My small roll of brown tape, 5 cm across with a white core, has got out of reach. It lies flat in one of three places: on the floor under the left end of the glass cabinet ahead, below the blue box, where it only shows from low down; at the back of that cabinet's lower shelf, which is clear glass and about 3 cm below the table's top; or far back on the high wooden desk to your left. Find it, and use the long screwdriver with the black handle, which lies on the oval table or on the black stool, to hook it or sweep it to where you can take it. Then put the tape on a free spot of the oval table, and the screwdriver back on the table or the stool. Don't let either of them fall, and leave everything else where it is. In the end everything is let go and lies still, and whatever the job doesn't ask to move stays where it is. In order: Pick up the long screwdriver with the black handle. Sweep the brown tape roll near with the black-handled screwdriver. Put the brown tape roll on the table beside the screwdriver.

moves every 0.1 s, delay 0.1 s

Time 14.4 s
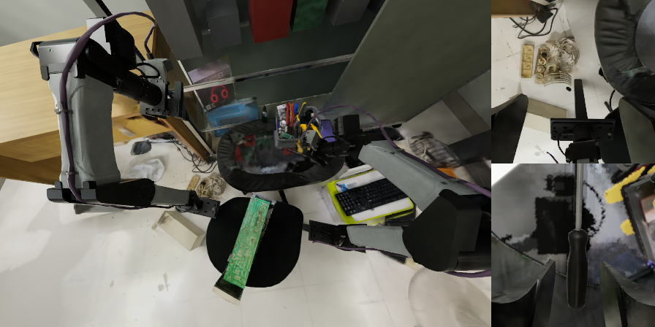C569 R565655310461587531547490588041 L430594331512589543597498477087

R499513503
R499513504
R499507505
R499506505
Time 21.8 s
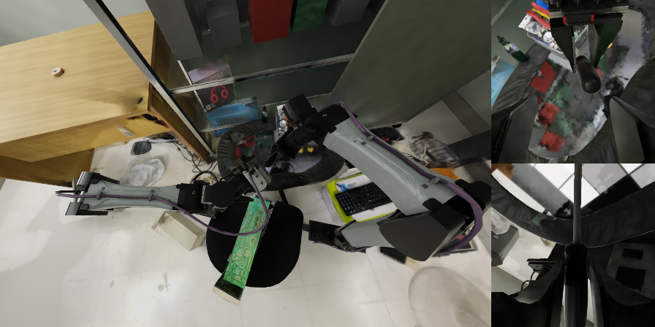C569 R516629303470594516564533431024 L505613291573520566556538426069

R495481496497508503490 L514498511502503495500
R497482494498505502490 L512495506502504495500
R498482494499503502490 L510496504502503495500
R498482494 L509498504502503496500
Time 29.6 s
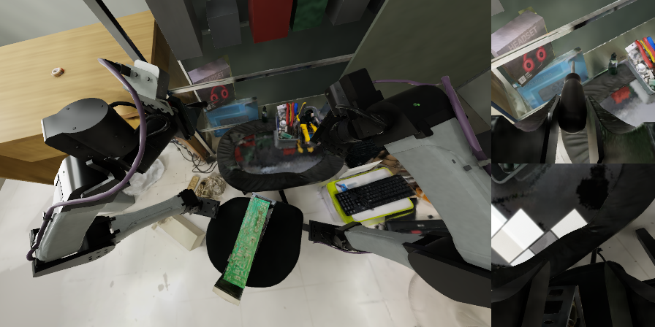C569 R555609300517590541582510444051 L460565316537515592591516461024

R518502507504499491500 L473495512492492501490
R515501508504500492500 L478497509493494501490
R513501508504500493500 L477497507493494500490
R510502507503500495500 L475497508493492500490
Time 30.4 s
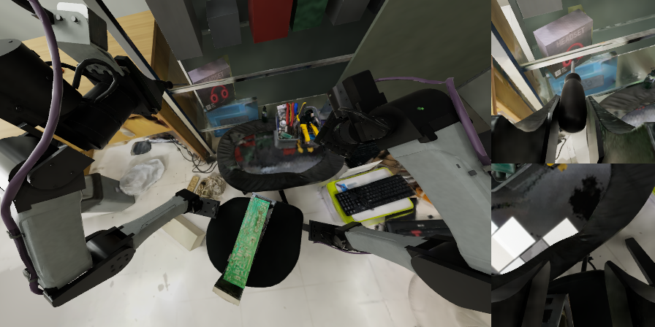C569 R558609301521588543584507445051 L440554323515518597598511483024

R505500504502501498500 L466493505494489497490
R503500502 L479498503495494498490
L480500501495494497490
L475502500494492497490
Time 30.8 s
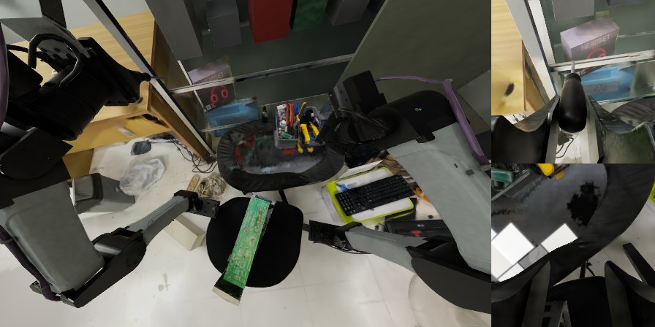C569 R560610302524586545583506445051 L429548325502518598600509496024

L466496499495487496490
L465495498496486496490
L466497496496487495490
L470501496495489495490
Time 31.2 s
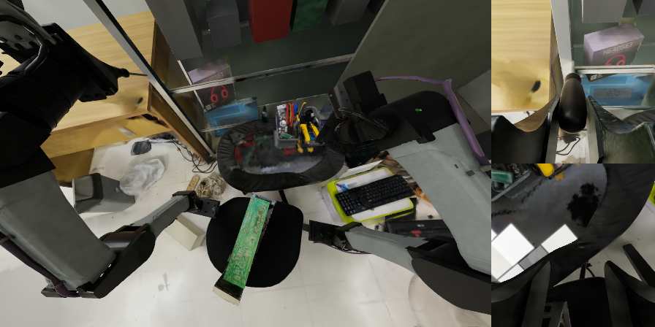C569 R560609302524586545583506445051 L416543324485517597599507515024

L469503497496489496490
L467506499497489496490
L463507500498488497490
L461506503500488498490
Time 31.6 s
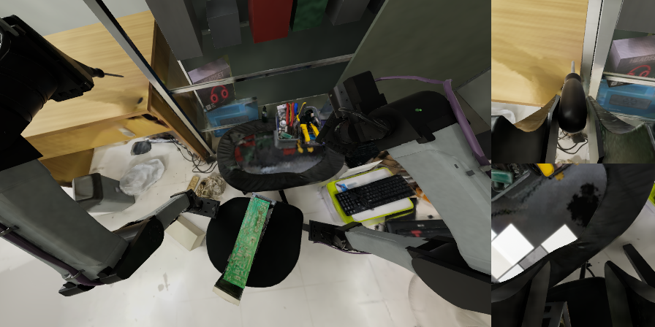C569 R560610302524586545583506445051 L404541323471518594596505529024

L461505507502489499490
L458503511504489500490
L468505513504493500490
L466503514505492501490
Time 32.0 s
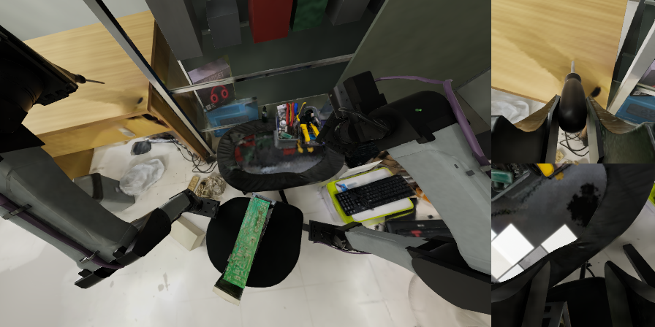C569 R560610302524586545583506445051 L389543323455518588589504545024

L463501513506491502490
L457500512506488503490
L452502514506488503490
L450503516506487503490
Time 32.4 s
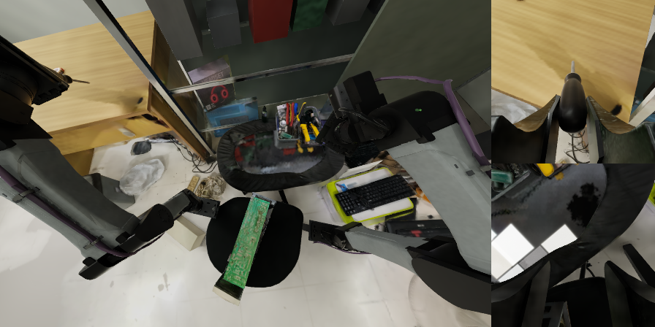C569 R560610302524586545583506445051 L379544325447514584585504553024

L447503515507486503490
L458502512506489502490
L459503514506491503490
L458503517506492503490
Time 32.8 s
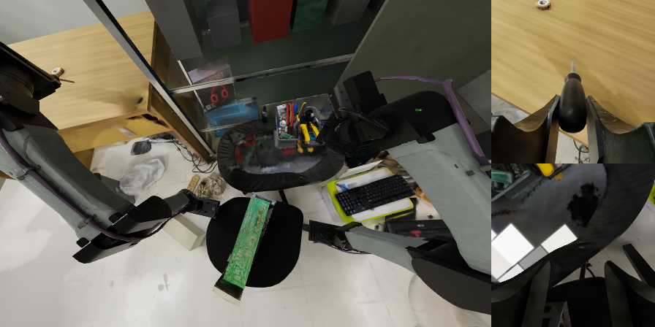C569 R560610302524586545583506445051 L368545329440510579580504560024

L453506521506492503490
L459508519505492502490
L460510521505494502490
L461509522505495503490
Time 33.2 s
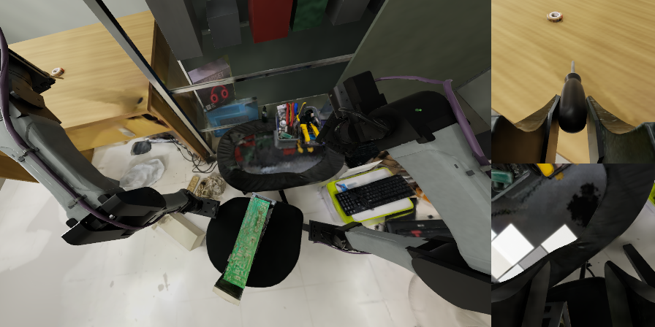C569 R560610302524586545583506445051 L356547336435506576576503565024

L457508525506495504490
L463510521505496503490
L463512522504496503490
L462510522505496503490
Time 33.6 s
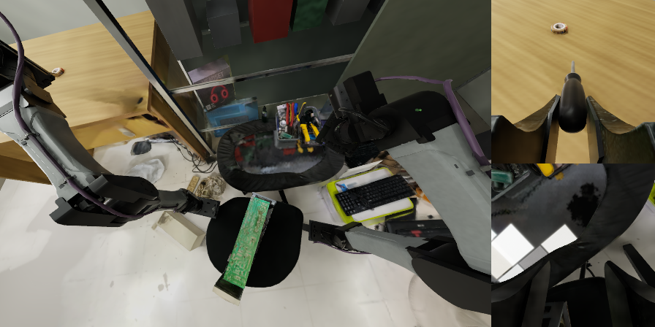C569 R560610302524586545583506445051 L347549342434502575575503566024

L458509525505496504490
L464508520505497503490
L465503519506497504490
L465494519508497506490
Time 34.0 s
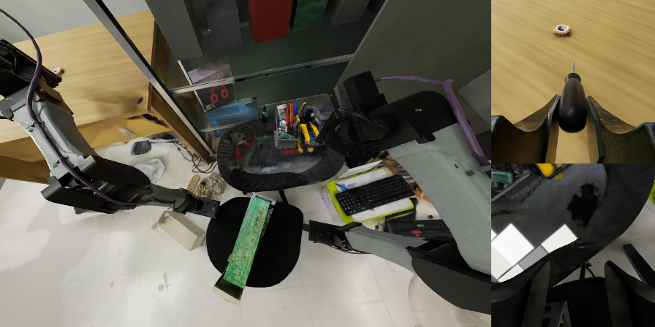C569 R560610302524586545583506445051 L337556351432501574574503567024

L462491523509497507490
L467494519507497506490
L468498517506497504490
L470498515506497504490
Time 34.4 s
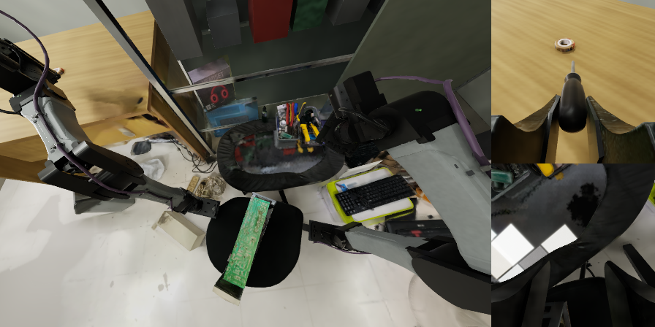C569 R560610302524586545583506445051 L327558359432496573573503568024

L470495514506497504490
L472498512505497503490
L476499510504498502490
L479499507504498502490
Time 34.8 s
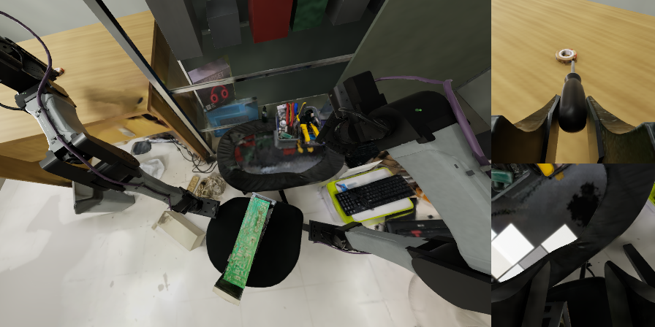C569 R560610302524586545583506445051 L320558364431492572572504569024

L484499504504498502490
L485499503503498502490
L485500503503498501490
L484500504503498501490
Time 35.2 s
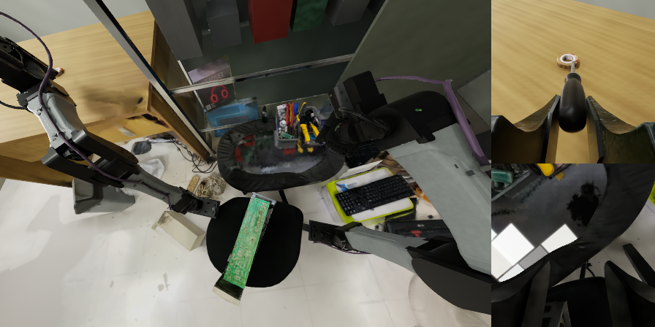C569 R560610302524586545583506445051 L318558366431491572572503569024

L484502504503498501490
L484504504503498501490
L486503502503498501490
L488502500502498501490
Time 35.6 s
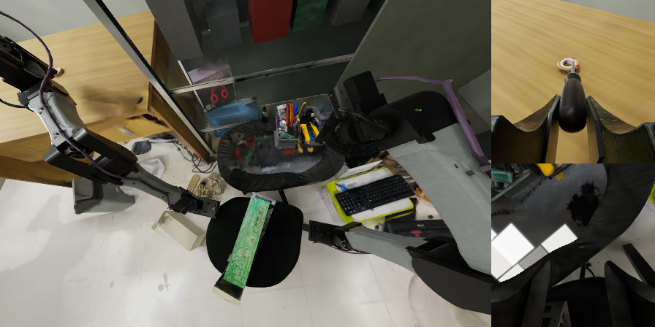C569 R560610302524586545583506445051 L316558368431490572572503569024

L490500499502498501490
L491499498502498501490
L491500498502498501490
L491501499502498500490
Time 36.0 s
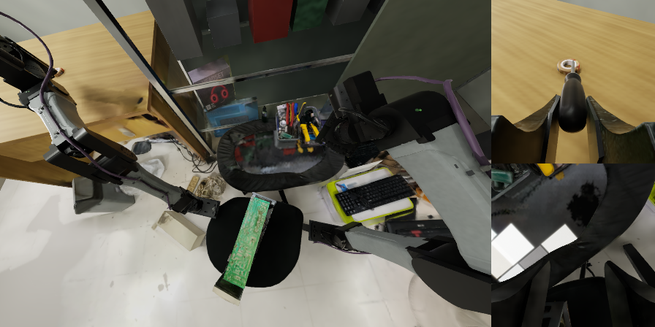C569 R560610302524586545583506445051 L315558368431489572572503570024

L492502499
L495501500
hold
hold
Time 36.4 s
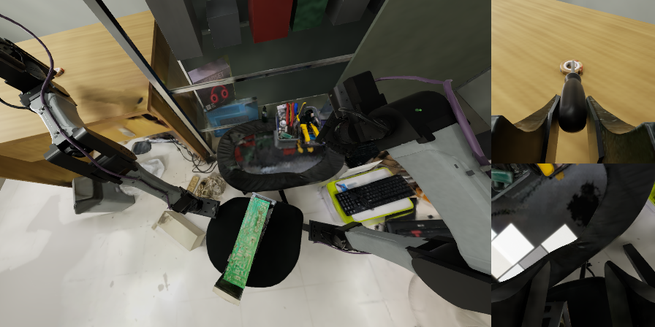C569 R560610302524586545583506445051 L313559368431488571571503570024

L500498499
hold
hold
hold
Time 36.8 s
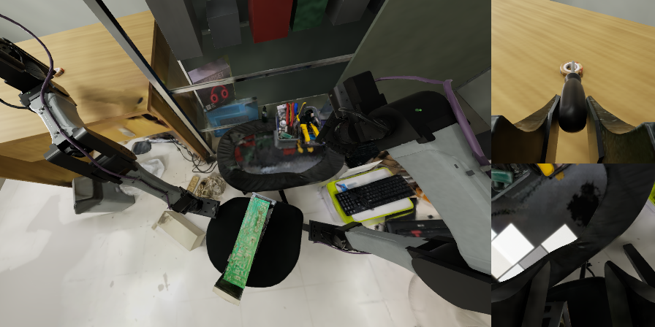C569 R560610302524586545583506445051 L313558368430488571571502571024

L498501501
L496502503
L491503508498499499490
L486507512497499497490
L484513514495499495490
L485522514493500493490
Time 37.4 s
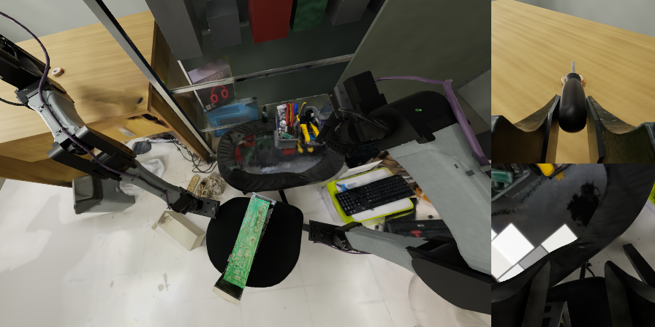C569 R560610302524586545583506445051 L310554370430483570570502571024

L488528511492500492490
L491531509491500492490
L493531506491500492490
L494528505492500493490
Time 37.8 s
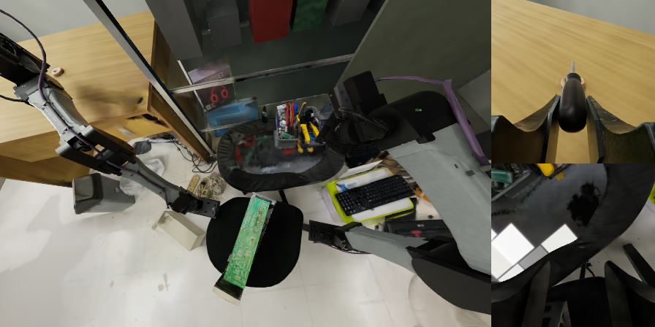C569 R560610302524586545583506445051 L306557374430487570570502571024

L496524503493500493490
L497524502493500494490
L498525502494500494490
L498524502494500494490
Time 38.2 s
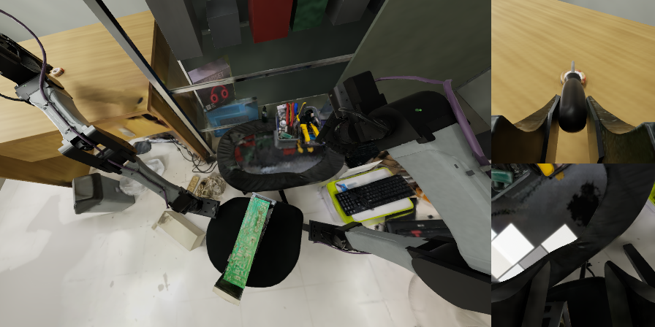C569 R560610302524586545583506445051 L305559375429490570570502571024

L498525502494500494490
L498526502494500494490
L498525502494500494490
L498525502494500494490
L498525502494500494490
L498524502494500495490
L498524502494500495490
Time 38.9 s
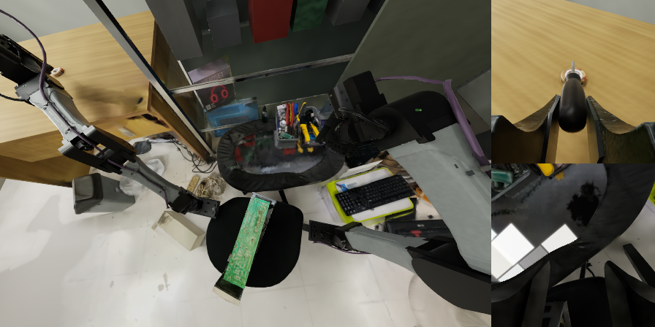C569 R560610302524586545583506445051 L305560375429491570570502571024

L498522502495500495490
L498520502495500496490
L498516502497500497490
L499510501
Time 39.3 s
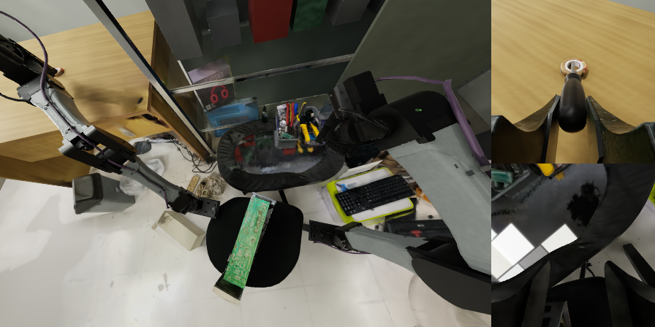C569 R560610302524586545583506445051 L305565375429497570570502571024

hold
L500497500
L500497499
L500497500
L500497500
L500497500
L500497500
L500498500
L500498500
L500497500
L502499500499500500490
L503501500498500499490
L506501498497500497490
L508501495496500496490
L512501491495500495490
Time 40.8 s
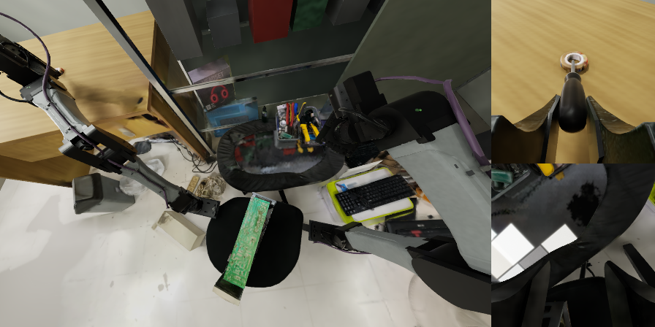C569 R560610302524586545583506445051 L305566375429499570570502571024

L516501488494500494490
L521501483493500493490
L526500478492500492490
L531498474492501491490
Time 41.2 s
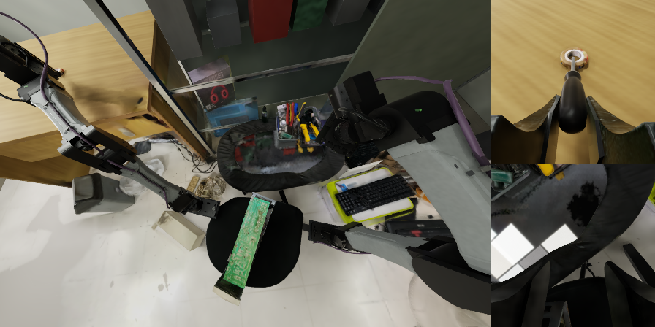C569 R560610302524586545583506445051 L306567374429502570570502571024

L533497472492501492490
L536496470492501492490
L538496468492501492490
L540495466493501493490
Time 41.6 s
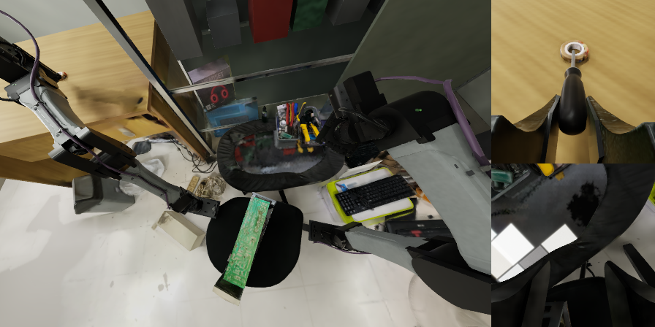C569 R560610302524586545583506445051 L314567366429512570570502571024

L541495465493501493490
L542495465493501493490
L542495465493501493490
L543495464494501493490
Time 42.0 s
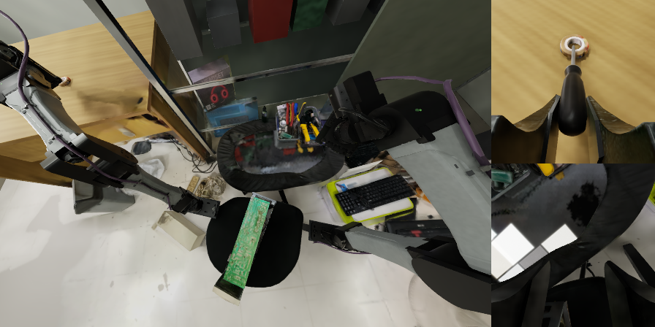C569 R560610302524586545583506445051 L323566357430519569570502571024

L543495464494501493490
L543495464494501493490
L543496464493501493490
L544498463493501493490
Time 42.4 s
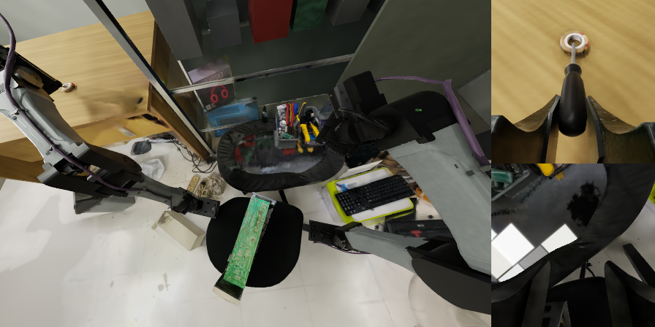C569 R560610302524586545583506445051 L331565349431526568570502571024

L545500463493501493490
L535501472495501495490
L533502474495501495490
L531503476495500495490
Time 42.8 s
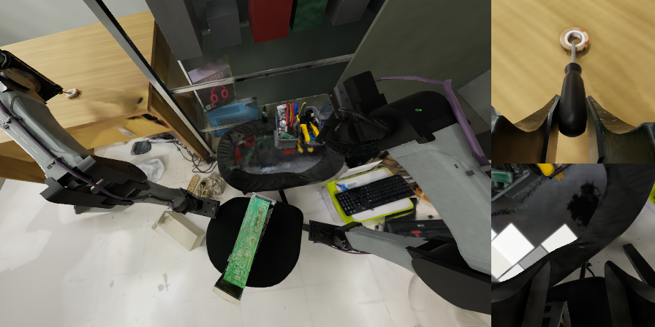C569 R560610302524586545583506445051 L340563340432532566570502571024

L532504475495501495490
L528503478496500495490
L525503479495500495490
L523503483495501495490
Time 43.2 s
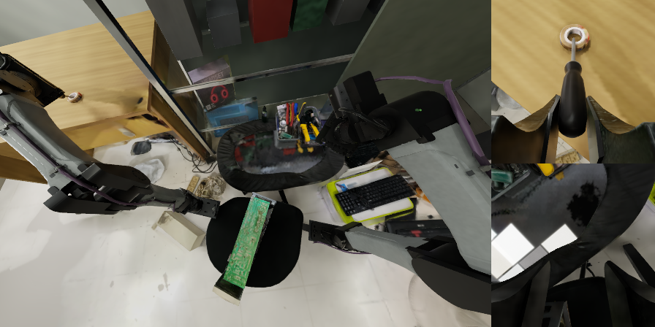C569 R560610302524586545583506445051 L345564336433535565570502571024

L523503483495501495490
L524501482496501495490
L525499482496501495490
L525497481495501495490
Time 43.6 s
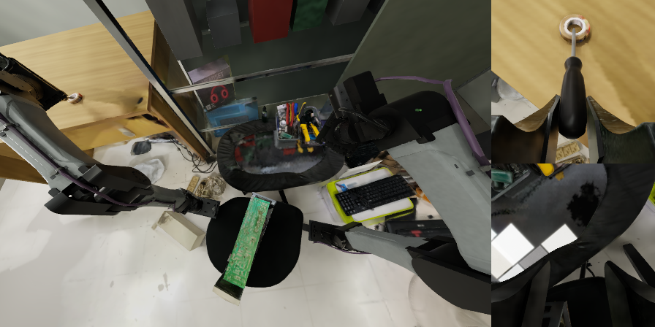C569 R560610302524586545583506445051 L347566333434541564570502571024

L524495483496501495490
L521495484495501495490
L518496487495501494490
L515498491496501495490
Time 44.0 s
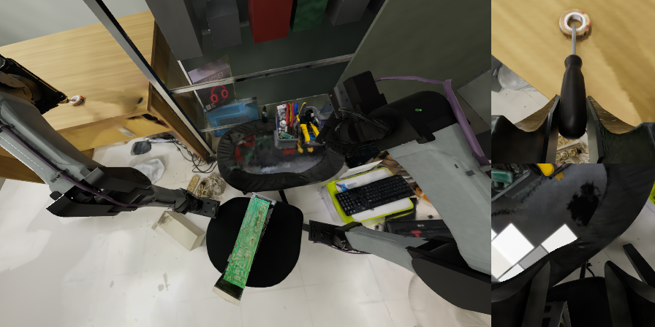C569 R560610302524586545583506445051 L350564330436545562570502571024

L512501495497501496490
L511503496498501497490
L510503496498501497490
L510503496498501497490
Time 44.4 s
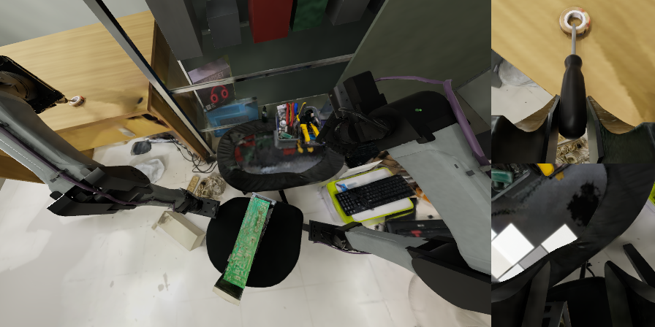C569 R560610302524586545583506445051 L351564330436546562570502571024

L510503496498501497490
L508503496498501497490
L507502497
L505501499
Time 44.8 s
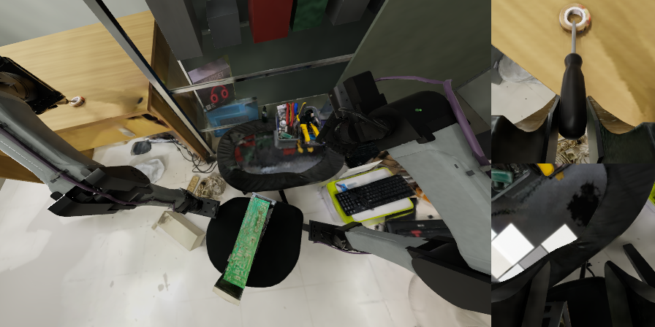C569 R560610302524586545583506445051 L352564328437549561570502571023

L503500500
L502499501
L501499502
L500499502
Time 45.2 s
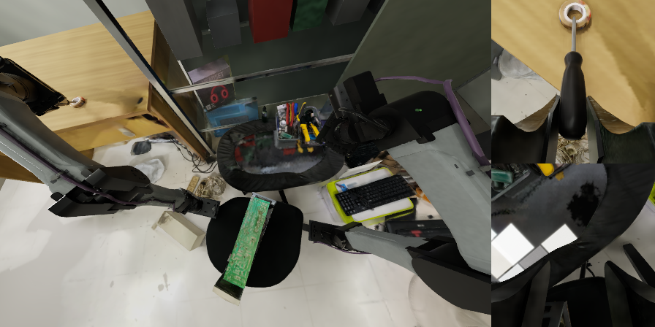C569 R560610302524586545583506445051 L353565328438550560570502571023

L500499502
L500498502
L500498502
L499498501
L499498501
L499498501
L499496500
L500493499501500502490
L502487498
L504482496502500503490
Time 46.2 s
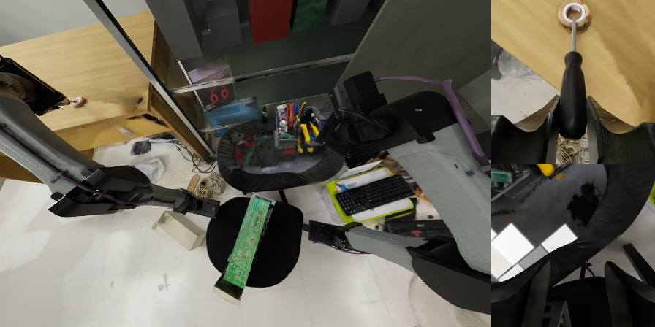C569 R560610302524586545583506445051 L353565328438550560571502571023

L513479492504500504490
L521480487504501504490
L532484481504501504490
L541484475505501506490
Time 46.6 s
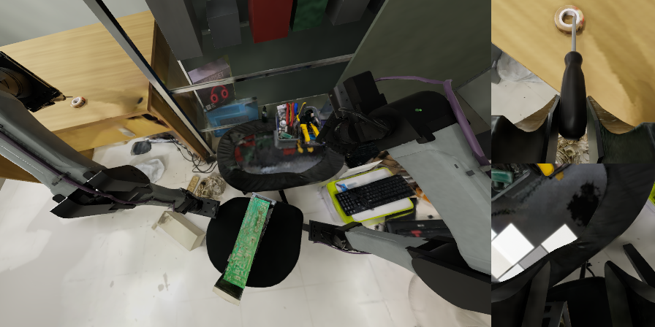C569 R560610302524586545583506445051 L357560327438548563572501570023

L544488473505500506490
L542490476505500506490
L538493480505500505490
L536498483505500505490
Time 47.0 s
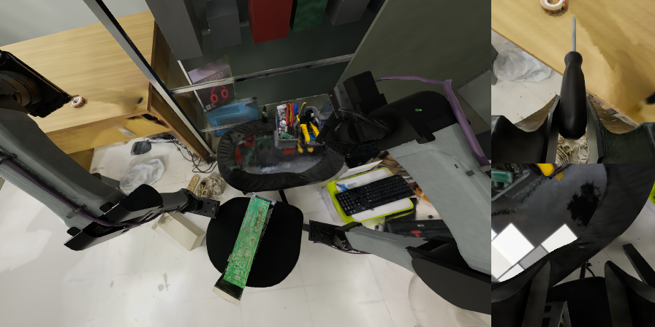C569 R560610302524586545583506445051 L373557320440543567575502566023

L523499487504499504490
L523500492504500503490
L526500496503501502490
L529503500502503502490
